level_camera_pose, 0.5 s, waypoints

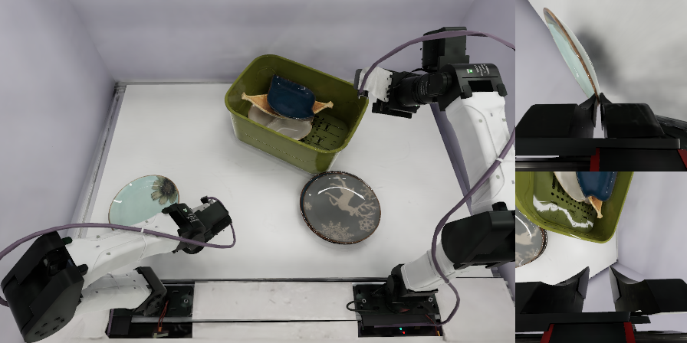R 314 561 520, -31 75 58, 12 -58 81, 41. L -258 780 269, -50 71 50, 46 70 -54, 5. Camera 854, 0 87 49, 100 0 0
R579640380469575558512442581041 L436695317450571550546570446005

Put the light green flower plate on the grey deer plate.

R579641380470576558512443581042 L441691319454567558540574447000
